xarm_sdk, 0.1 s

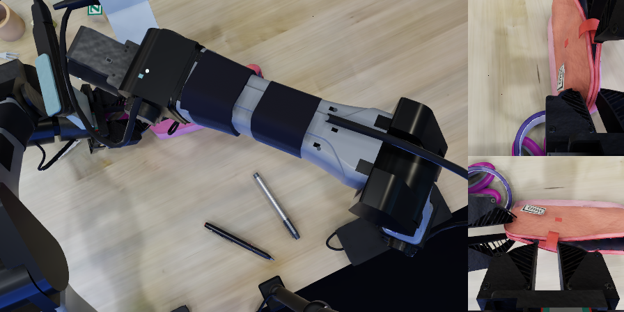R 354 10 123, 26 -3 -97, -8 -100 1, 27. L 361 58 62, -16 -87 -46, -99 17 1, 24. Camera 149 -2 764, 11 -5 -99, -43 -90 0
right.set_servo_cartesian([354.4, 9.9, 123.0, 179.3, -15.1, -4.6])
right.set_gripper_position(235)
left.set_servo_cartesian([361.1, 57.9, 62.1, 179.2, -62.6, -99.2])
left.set_gripper_position(207)

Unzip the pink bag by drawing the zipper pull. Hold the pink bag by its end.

right.set_servo_cartesian([355.0, 6.6, 142.3, 179.8, -15.5, -6.8])
right.set_gripper_position(244)
left.set_gripper_position(0)
